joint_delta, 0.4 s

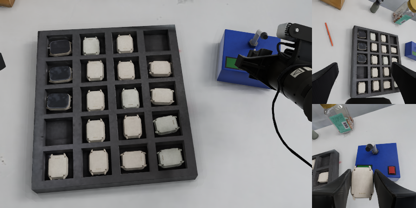R joints -7 79 -34 31 2 -11, 351 -234 148, 75 15 -64, -6 -96 -29, 37. L joints 9 55 -54 -19 58 -5, 247 247 271, 59 -25 -76, 9 -92 37, 95. Camera -10 0 724, 41 -5 -91, -1 -100 5

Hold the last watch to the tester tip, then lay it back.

R533510603329146342489 L550394533683493556501
